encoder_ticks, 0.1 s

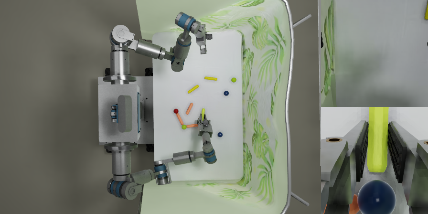R joints 136 -93 -102 -61 34 95 -64, 492 -40 19, 8 48 -87, 99 -15 0, 18. L joints 13 106 61 102 61 -141 -124, 458 385 333, 28 2 -96, 2 -100 -2, 92. Camera 163 26 1991, 2 0 -100, 100 -2 2
3598,993,889,1353,2434,3128,1323,18,2193,3249,2738,3213,2746,449,639,92

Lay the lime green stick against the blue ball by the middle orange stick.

3597,995,889,1349,2434,3131,1324,11,2193,3249,2738,3213,2746,449,639,92
